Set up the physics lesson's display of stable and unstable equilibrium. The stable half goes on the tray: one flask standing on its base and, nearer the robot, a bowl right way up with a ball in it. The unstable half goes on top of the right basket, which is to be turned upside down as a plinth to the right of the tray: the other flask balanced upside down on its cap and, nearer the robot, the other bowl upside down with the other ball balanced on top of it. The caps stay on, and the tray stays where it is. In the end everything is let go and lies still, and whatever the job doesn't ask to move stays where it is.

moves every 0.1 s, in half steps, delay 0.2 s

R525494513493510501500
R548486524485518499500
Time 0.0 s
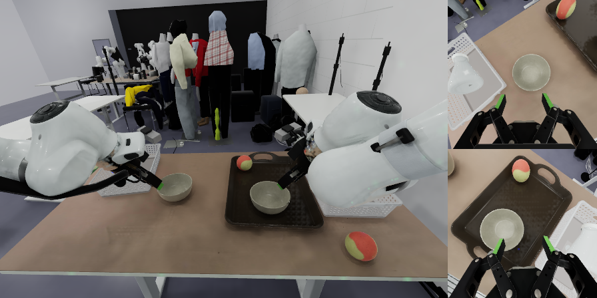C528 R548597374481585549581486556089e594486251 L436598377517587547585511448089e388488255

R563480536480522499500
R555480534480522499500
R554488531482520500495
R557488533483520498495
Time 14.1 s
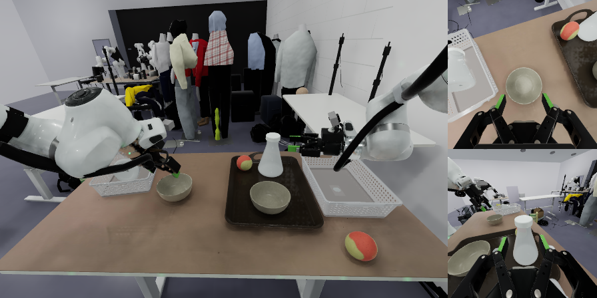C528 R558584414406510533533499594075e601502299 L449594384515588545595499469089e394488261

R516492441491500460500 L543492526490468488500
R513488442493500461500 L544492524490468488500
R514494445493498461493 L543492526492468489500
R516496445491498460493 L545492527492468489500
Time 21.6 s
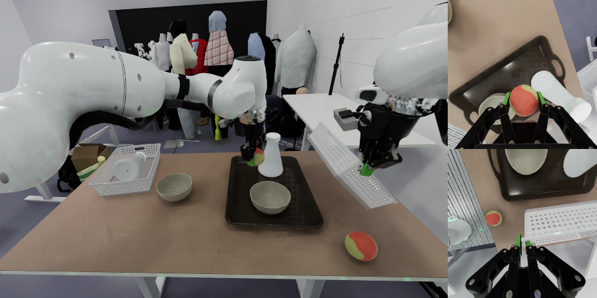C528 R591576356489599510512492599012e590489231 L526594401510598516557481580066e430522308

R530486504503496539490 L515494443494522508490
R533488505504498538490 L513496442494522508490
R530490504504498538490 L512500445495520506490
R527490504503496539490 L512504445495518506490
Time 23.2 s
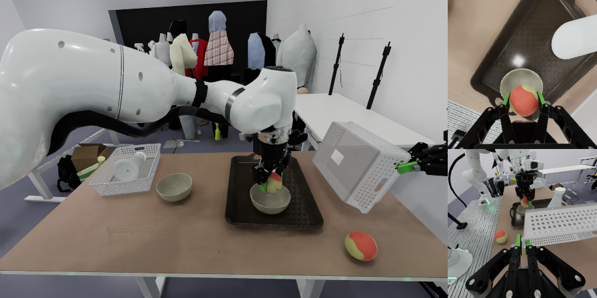C528 R611575357408538511513503599012e608489270 L534601372503600506581494558066e432517301

R497516505502498523490
R499512502501500516490
R497508501503500513490
R496510500503500513490
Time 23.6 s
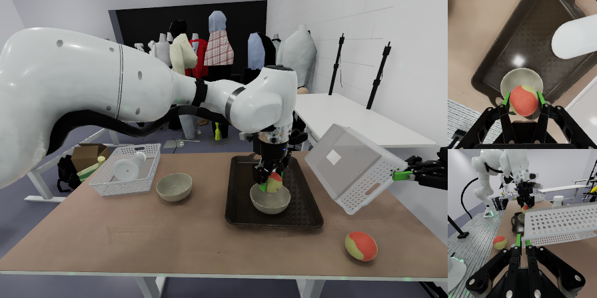C528 R611581357402514510511505599012e612497288 L534600372503600506581494558066e432517301

R496512500501500512490
R497510501502500510490
R497510501502500510490
R497508501501500512490
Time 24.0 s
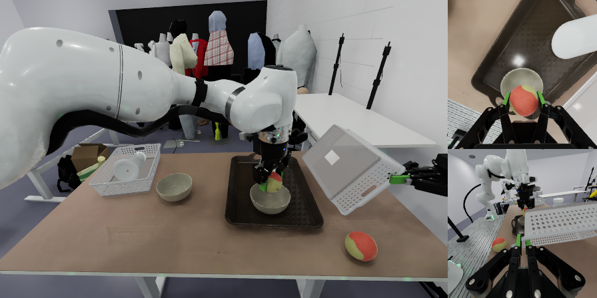C528 R610584357401507511511506599012e613500293 L534600372503600506581494558066e432517301

R499504502501498507490
hold
R502494501
R501494498
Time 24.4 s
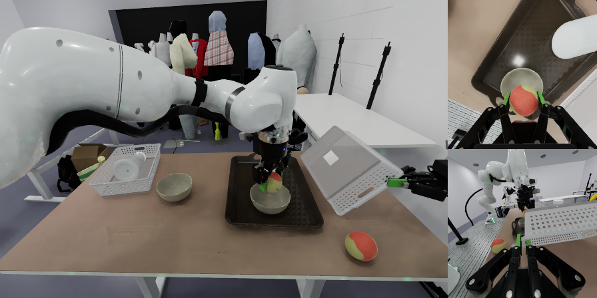C528 R609586357401501511511506599012e615503297 L534600372503600506581494558066e432517301

R501496498
R501496498
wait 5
R509506500500500500515 L498522499
R520512501500500500515 L498544499
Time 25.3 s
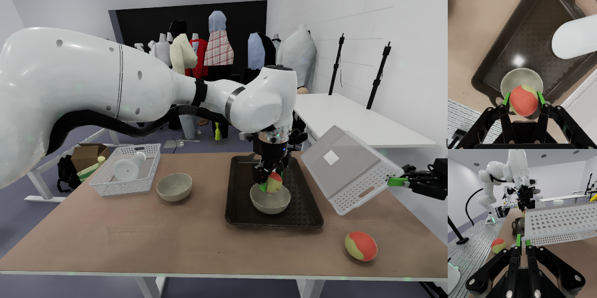C528 R610586357401501510510506599012e615503297 L534600372503600506581494558066e432517301

R533528501500500500519 L500560500
R538540501500500500511 L504558502
R536548500500500500506 L503544504
R533548501 L503534504
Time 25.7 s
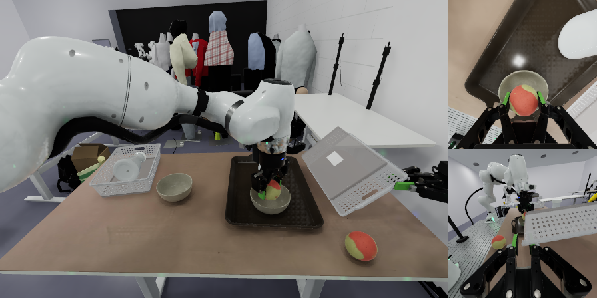C528 R614589357401501511511505599029e617506300 L533609371503600505581495558066e432518302

R530548502 L501516503
R530550502e537536516 L502506501
R527552500499498497500e535530511
R527552500499500493500
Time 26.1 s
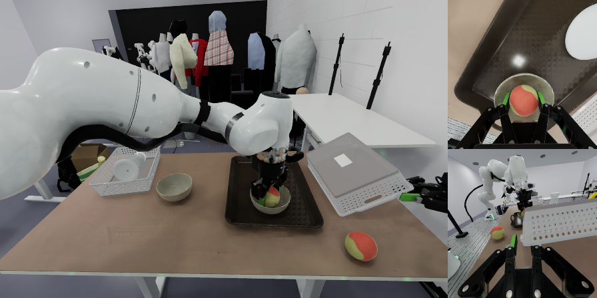C528 R621598357401501511511505599034e623513305 L533615371503600505581495558066e433520302

R520548501499500484500 L501500503502498501514
R513546502498498477500 L501500503500498500512
R511542501498498472500 L502500501500500500512
R511540501498500472500e492474480 L500502500500500500506
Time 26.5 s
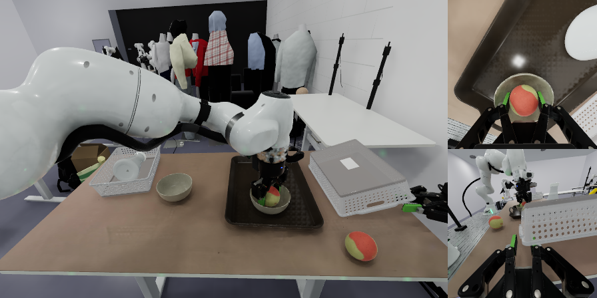C528 R626609357401508511511505599034e627517307 L533615371503600506581494559069e433520302

R514538498498500468500e490466470
R520532496500502464500
R528516498499500462500 L500474500
R530510499497500461500 L500448500
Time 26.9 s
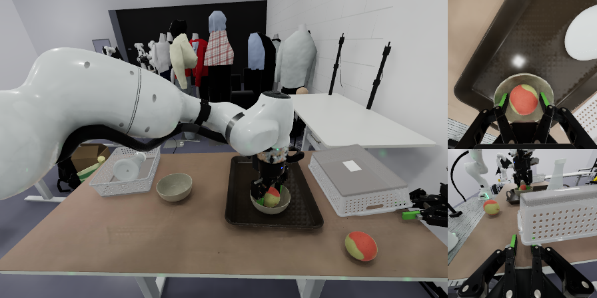C528 R629616357405529510512502599034e624512303 L533615371503600506581495559078e433520302

R533504501496500462500 L496426500
R535502497497502465500 L492426498
R524506496499502475500e490474466 L494452499
R523486498501500476500e487468455 L480450504
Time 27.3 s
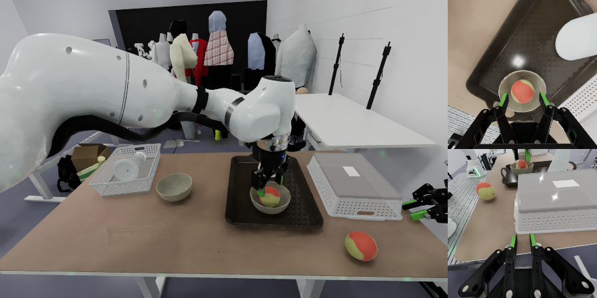C528 R636617357416554510512500599034e618504296 L533604372503600506581494559078e432517301

R528468498501500471500 L469440509
R527432500504498470500 L459432511
R514416498505498476500 L461444507
R506418496504498478500 L463462506
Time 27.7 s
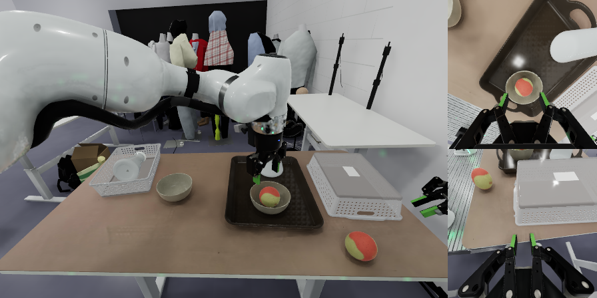C528 R642612357428569511511496599034e614497286 L529592374503600506581494559078e429513299

R496422498504498473500 L462462510
R473434500505496471500 L473472504
R463444502507496472500 L492490498
R477474497504500484500 L503508495
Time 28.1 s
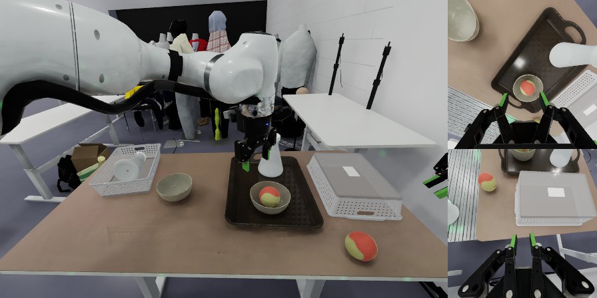C528 R642594357441580512506489599034e608489269 L521583376503600506581494559078e425509297

R478484500503500486500 L503504499
R474488503504498484500
R462478504504500482500
R479486498503502490500
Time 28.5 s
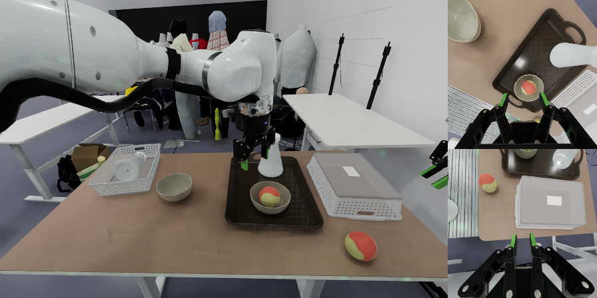C528 R636587357452586514502485599034e604487254 L521583376503600506581494559078e424509296

R490496497501500494500
R488498505502500492500
R479492505503500490500
R484492501502500492500
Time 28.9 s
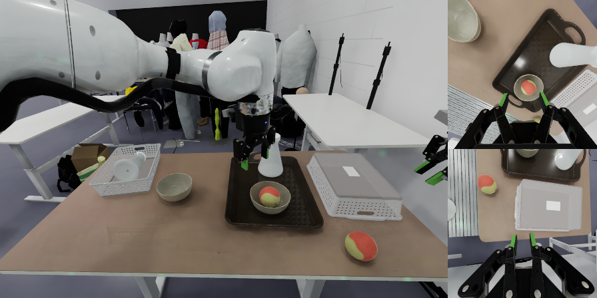C528 R631583357458589516500483599034e601487246 L521582376503600506581494559078e424509296

R489496499
R491498504500500496500
R489496504501500494500
R488494501503502495500
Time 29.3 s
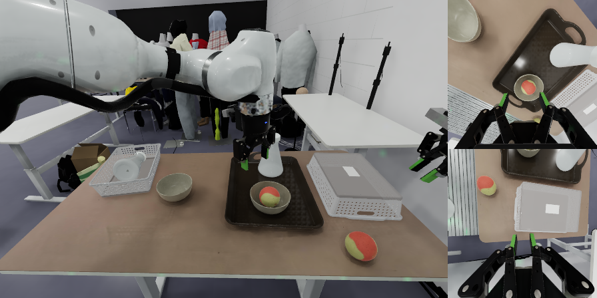C528 R628582357462591516498482598034e600487242 L521582376503600506581494559078e424508296

R493498501
hold
R501504503
R501502503
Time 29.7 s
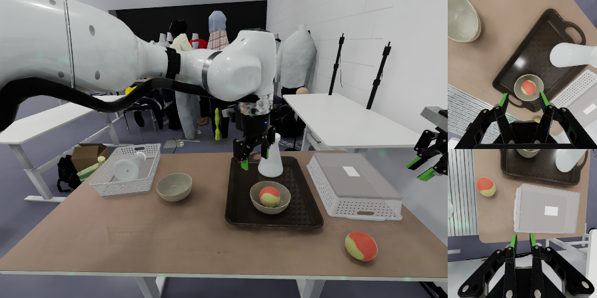C528 R626580357465592517498481598034e599487240 L521582376503600506581494559078e424508296

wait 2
R471502508498498499500 L479500510502502501500
R445502512496498500500 L457498519504506502500
R427502517494498499500 L444498528504506502500
R433502518 L447498525504506502500
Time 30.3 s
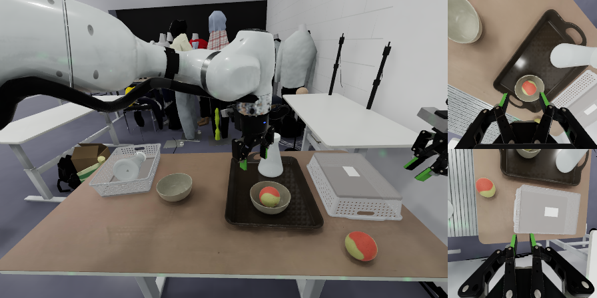C528 R623581358465592516497482598034e599487240 L519582377502600506581495558078e423508296

R436502517496498500500 L453500521504508502500
R433504518 L453500521504508502500
R435502519496498500500 L450498524504506502500
R436502520496498500500 L450500524504506500500
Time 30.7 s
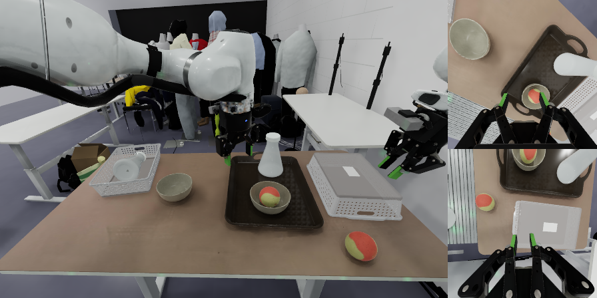C528 R608582361465593512496485599034e598487242 L507582382501600508584495554078e418504294

R435502519494498499500 L451500522504508500500
R434502521 L449500521504508502500
R434502521496500500500 L451498522504506502500
R435504519496498500500 L452498525504506502500
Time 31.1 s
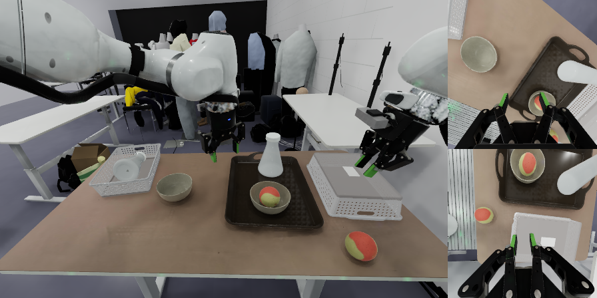C528 R596582365466594508494489599034e597486245 L498582386501599511586494550078e414501292

R433504518494498499500 L451498522504508502500
R435502519 L453498523504508502500
R435502519496498498500 L453500523504508500500
R433502518 L450500524504506502500
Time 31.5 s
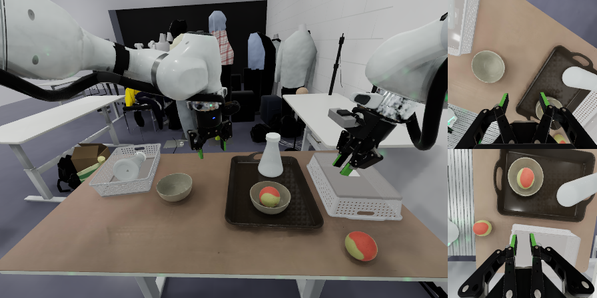C528 R581584369467594504493493599034e595486250 L486581391499599513589495545078e410499290

R433504518496498500500 L450500524504506502500
R436504517496498500500 L453498523504508502500
R436504517496498498500 L453500523506508501500
R432502515496496498500 L450500524504506502500
